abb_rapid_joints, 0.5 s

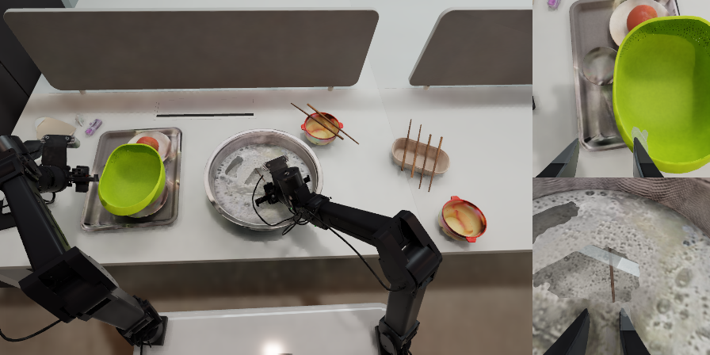R joints 40 108 65 6 9 7, 408 8 87, 69 39 -61, 49 -87 0, 26. L joints 42 88 88 -62 23 37, 316 499 227, 57 0 -82, 1 -100 0, 43. Camera -97 24 915, 54 1 -84, 4 -100 2
T_ROB_R: MoveAbsJ [40.3,107.9,64.7,6.1,9.0,6.9], vmax, fine, tool0;
T_ROB_R: g_MoveTo 25.6;
T_ROB_L: MoveAbsJ [42.0,87.6,87.7,-61.6,23.0,36.7], vmax, fine, tool0;
T_ROB_L: g_MoveTo 43.2;

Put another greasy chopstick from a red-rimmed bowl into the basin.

T_ROB_R: MoveAbsJ [32.1,109.7,80.4,-6.8,2.2,0.7], vmax, fine, tool0;
T_ROB_R: g_MoveTo 26.2;
T_ROB_L: g_MoveTo 43.8;
